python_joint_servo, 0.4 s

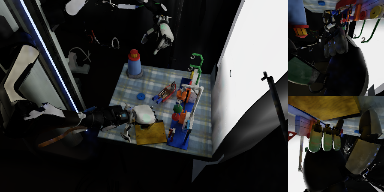R joints -45 -57 53 16 24 -73, 388 -126 14, -26 59 -76, -91 -41 -1, 48, tips 48 114 70, 59 47 83, 27 85 -4, 45 78 -12, 57 81 -32. L joints 68 -56 103 38 -88 -35, 358 262 144, -68 -72 -16, 72 -69 3, 90, tips 31 -132 75, 37 -17 85, 18 -76 6, 34 -76 -8, 48 -75 -21. Camera 505 -573 815, -13 59 -79, 98 21 0
right.servo_j([-0.787, -0.988, 0.931, 0.272, 0.420, -1.269])
right.gripper.move(0.048)
right.move_thumb(0.048, 0.114, 0.070)
right.move_index(0.059, 0.047, 0.083)
right.move_middle(0.027, 0.085, -0.004)
right.move_ring(0.045, 0.078, -0.012)
right.move_little(0.057, 0.081, -0.032)
left.servo_j([1.189, -0.977, 1.803, 0.670, -1.542, -0.609])
left.gripper.move(0.090)
left.move_thumb(0.031, -0.132, 0.075)
left.move_index(0.037, -0.017, 0.085)
left.move_middle(0.018, -0.076, 0.006)
left.move_ring(0.034, -0.076, -0.008)
left.move_little(0.048, -0.075, -0.021)

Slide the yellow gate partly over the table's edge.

right.servo_j([-0.820, -0.954, 0.966, -0.015, 0.424, -1.028])
right.gripper.move(0.046)
right.move_thumb(0.048, 0.115, 0.070)
left.gripper.move(0.095)
